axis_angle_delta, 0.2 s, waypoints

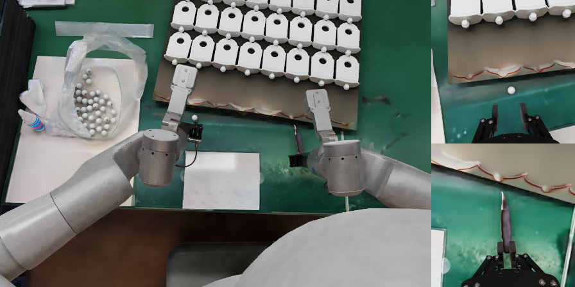R 355 -127 30, 34 4 -94, 12 -99 0, 9. L 430 138 59, 56 -12 -82, -22 -98 0, 32. Camera 109 78 905, 31 0 -95, -2 -100 0

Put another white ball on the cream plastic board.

right position: 0.0 0.0 0.0; gripper: 0.0
left position: 0.3 -0.5 -0.1; rotation: 0.01 -0.04 1.00 1.5; gripper: 3.2
